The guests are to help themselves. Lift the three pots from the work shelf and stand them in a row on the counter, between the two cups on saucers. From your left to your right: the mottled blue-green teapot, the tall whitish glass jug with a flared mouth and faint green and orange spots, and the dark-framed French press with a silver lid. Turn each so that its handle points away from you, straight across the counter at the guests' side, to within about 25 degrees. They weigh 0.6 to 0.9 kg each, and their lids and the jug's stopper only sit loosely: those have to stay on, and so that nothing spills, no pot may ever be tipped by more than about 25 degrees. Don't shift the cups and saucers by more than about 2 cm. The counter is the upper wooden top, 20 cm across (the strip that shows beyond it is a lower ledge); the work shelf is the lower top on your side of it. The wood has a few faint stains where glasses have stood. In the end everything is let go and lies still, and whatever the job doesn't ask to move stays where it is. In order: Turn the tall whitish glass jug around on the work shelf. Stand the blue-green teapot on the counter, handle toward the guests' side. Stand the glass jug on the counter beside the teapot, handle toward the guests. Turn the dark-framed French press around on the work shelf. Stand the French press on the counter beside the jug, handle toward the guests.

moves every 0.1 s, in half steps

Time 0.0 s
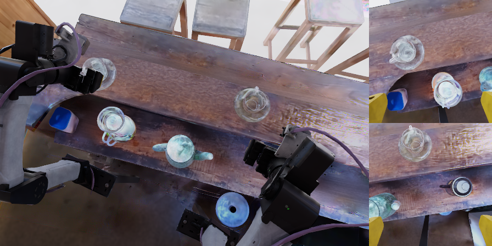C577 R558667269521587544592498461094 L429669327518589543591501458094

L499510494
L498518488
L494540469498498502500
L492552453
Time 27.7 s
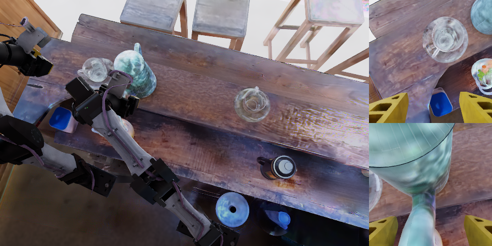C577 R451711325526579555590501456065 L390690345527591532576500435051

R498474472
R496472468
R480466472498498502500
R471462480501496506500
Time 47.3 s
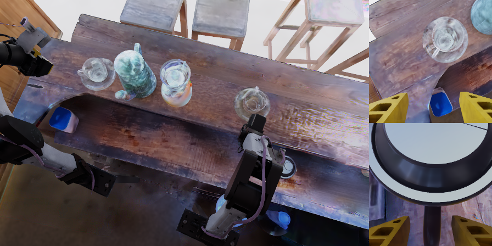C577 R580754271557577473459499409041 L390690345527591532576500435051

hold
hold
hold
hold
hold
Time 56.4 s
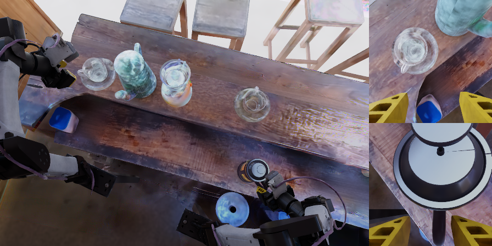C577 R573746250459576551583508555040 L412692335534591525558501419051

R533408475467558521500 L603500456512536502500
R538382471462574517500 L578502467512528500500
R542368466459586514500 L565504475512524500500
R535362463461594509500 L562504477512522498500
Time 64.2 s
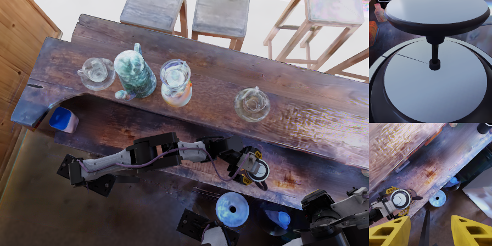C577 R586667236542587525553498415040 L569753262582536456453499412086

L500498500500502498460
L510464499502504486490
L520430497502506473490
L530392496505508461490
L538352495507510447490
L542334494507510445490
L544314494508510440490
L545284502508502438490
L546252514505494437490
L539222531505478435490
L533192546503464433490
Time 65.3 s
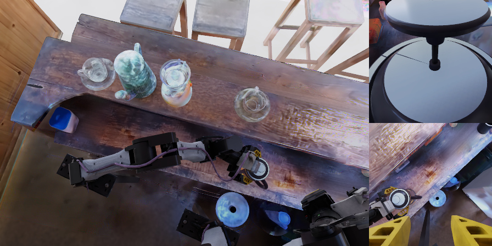C577 R586667236542587525553498415040 L568753263583537459457498410086

L519164554502454427490
L516144556503450421490
L508144555503446419490
L499152555503446417490
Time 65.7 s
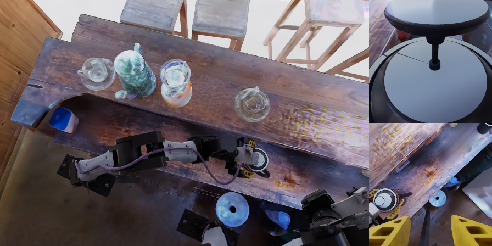C577 R586667236542587525553498415040 L564738271590540484483498401086

L491168552501444419490
L485184553499442421490
L480198557500442423490
L476208560500440425490
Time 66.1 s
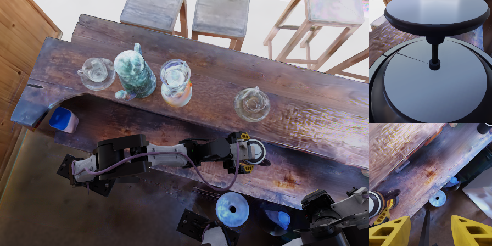C577 R586667236542587525553498415040 L559728276592538505506499400086

L472214564500438427490
L469220567500436429490
L465228567500436429490
L461238570500436429490
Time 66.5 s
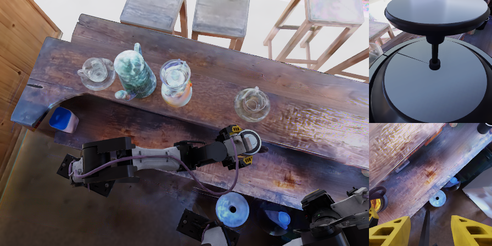C577 R586667236542587525553498415040 L552718284587538532534500406086

L457248570501434431490
L453258573501432433490
L451268573501432435490
L450272574503432435490
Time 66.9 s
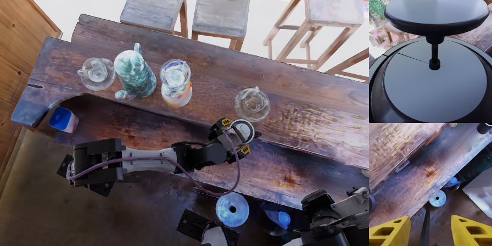C577 R586667236542587525553498415040 L546714292577538551555502416086

L452274575505430435490
L454272577507428434490
L456268577509428432490
L454270577511426432490
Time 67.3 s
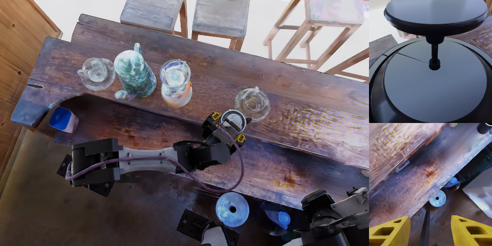C577 R586667236542587525553498415040 L539713300558540571576505435086

L450280579513424434490
L445296582516422439490
L438314581518422443490
L433334586521420449490
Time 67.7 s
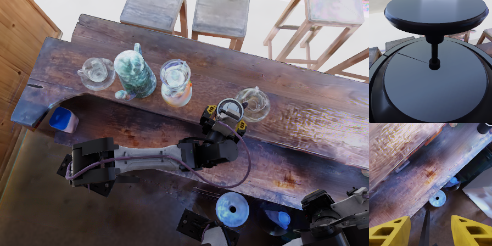C577 R586667236542587525553498415040 L536704306544536583588502453086

L429358588524418456490
L427378587525418464490
L427390583528420470490
L424392579533420475490
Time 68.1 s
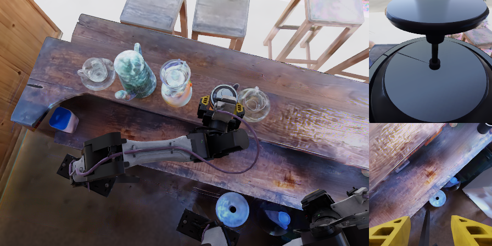C577 R586667236542587525553498415040 L530702319517533593598501482086

L432388576537426475490
L437384571541430476490
L442388562545440476490
L449390555548448479490
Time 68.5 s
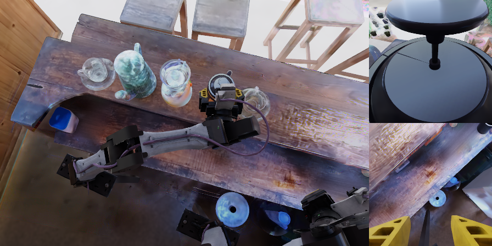C577 R586667236542587525553498415040 L529705328498533594600500502086

L455398542548456479490
L469402537547462477490
L474402528547468475490
L472398518547474477490
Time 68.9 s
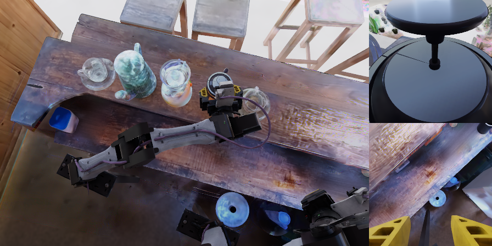C577 R586667236542587525553498415040 L529711332490532594599497512086

L470396516546476482490
L470400516544478484490
L472410514537480489490
L473424512529484494490
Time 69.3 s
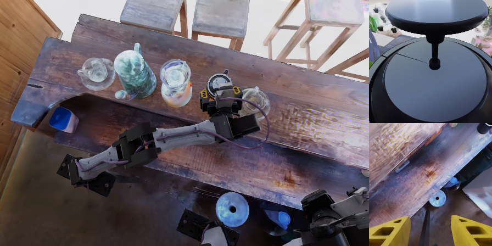C577 R586667236542587525553498415040 L529715332490532594599495512086

L477438509522488499490
L481452507514492502490
L482464504506496503490
L484480502501498506490
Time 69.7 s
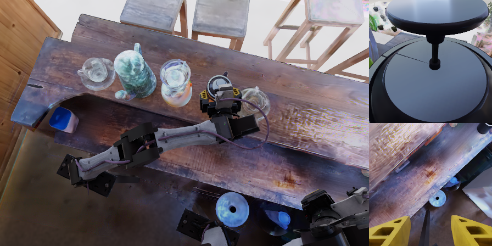C577 R586667236542587525553498415040 L529718332490534594599497512086

L484492502497500508490
L484504500495502511490
L486502500495500511490
L488502500497500510490
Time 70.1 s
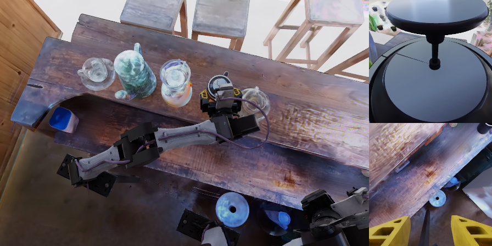C577 R586667236542587525553498415040 L530718332491535593599498511086

L486502500497500508514
L486500498499498510510
L486500498499498510509
L486500498501498510500
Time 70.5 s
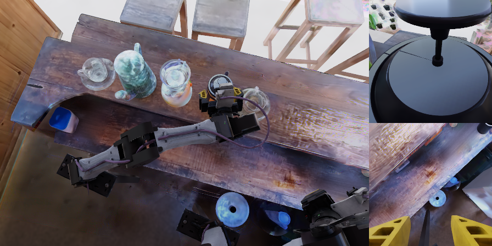C577 R586667236542587525553498415040 L530718332491536593599499510094

L484498500501498510500
L486498500501498508500
L482498488501496508500
L481498478501496506500
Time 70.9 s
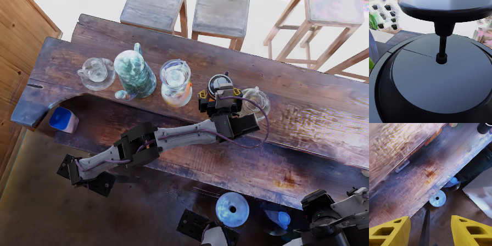C577 R586667236542587525553498415040 L529719332490536593599499511094

L483498466503496506500
L486498456503496510500
L489496449503498510500
L493494448503498510500
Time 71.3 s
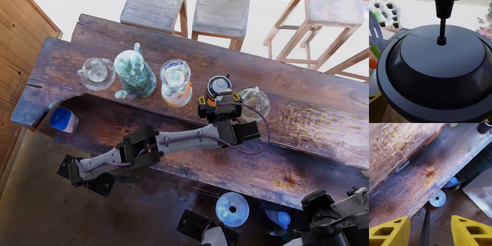C577 R586667236542587525553498415040 L528719326489537592599500512094

L500494456505500505500
L507492465
L503492479
L499492492
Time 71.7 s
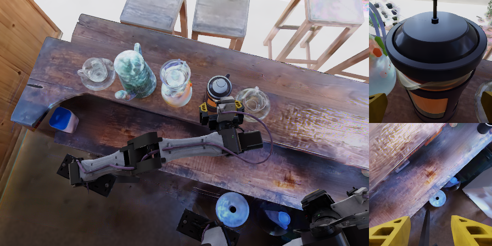C577 R586667236542587525553498415040 L530719321489537592599501512094

L496492499506498503500
L496492501
L498492500
L500492500
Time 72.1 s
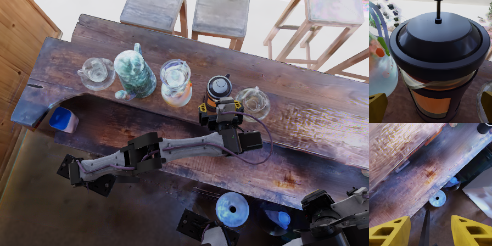C577 R586667236542587525553498415040 L529719321488536592599501512094

L500494500
L502496500
hold
hold
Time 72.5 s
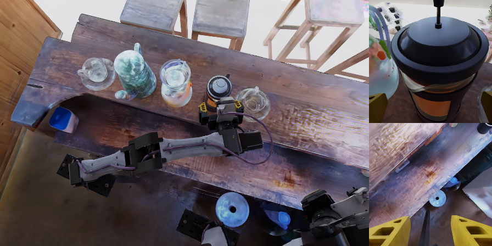C577 R586667236542587525553498415040 L529718321487534593599502513094

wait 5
L498496488492506503500
L497490478487512506500
L490472459477522507500
L486444441468528504500
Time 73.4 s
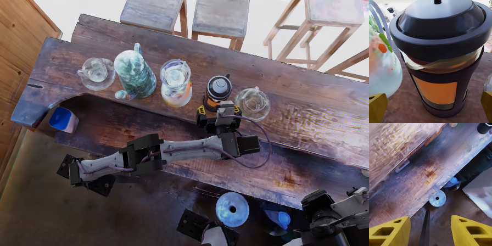C577 R586667236542587525553498415040 L527721317489538592599511507094

L478398428465536495500
L471376421462540489500
L462386427466540488500
L463404434470538488500
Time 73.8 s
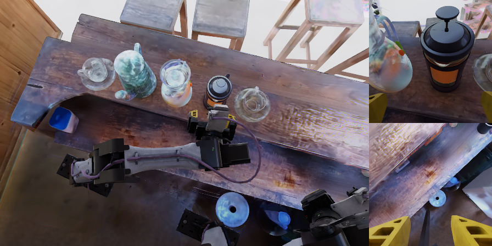C577 R586667236542587525553498415040 L522705307503550587599509491094

L469438452477530491500
L475460465483522492500
L487478478487514494500
L494488485489510495500
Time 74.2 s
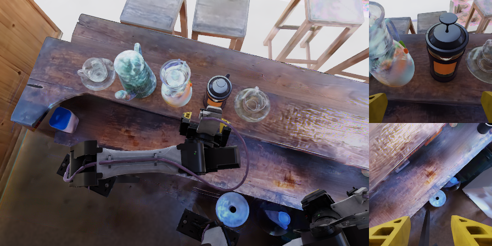C577 R586667236542587525553498415040 L517697302513556582598505481094

L499490490491508495500
L499488492493506493500
L499488492493506493500
L497488492495506493500
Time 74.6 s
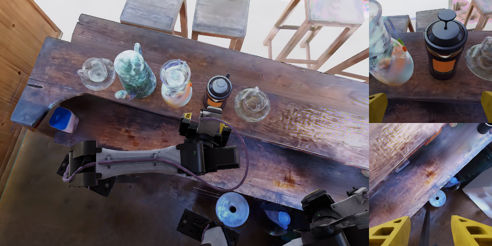C577 R586667236542587525553498415040 L517698301515557581598505479094

L499486494495504493500
L501486496497504494500
L504492499
hold
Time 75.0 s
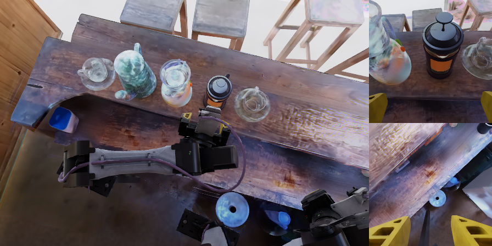C577 R586667236542587525553498415040 L517696300518558579597502477094

hold
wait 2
L496502503
hold
hold
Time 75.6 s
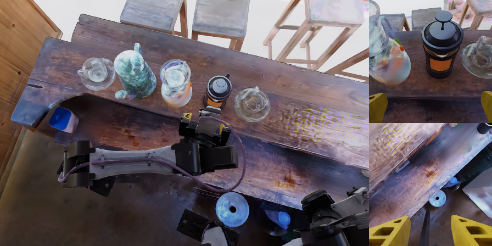C577 R586667236542587525553498415040 L517696300518558579597502476094

hold
hold
hold
hold
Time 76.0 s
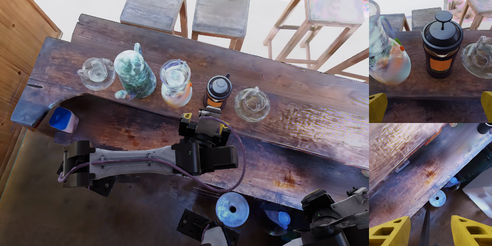C577 R586667236542587525553498415040 L517696300518558579597502476094

hold
hold
hold
hold
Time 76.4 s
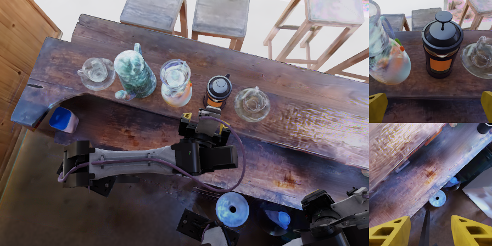C577 R586667236542587525553498415040 L517696300518558579597502476094

hold
hold
hold
hold
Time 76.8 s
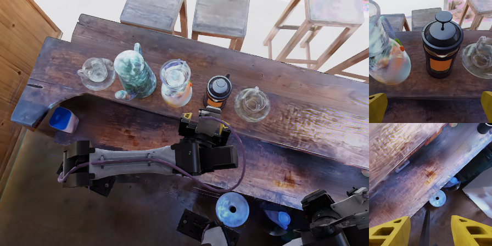C577 R586667236542587525553498415040 L517696300518558579597502476094

done
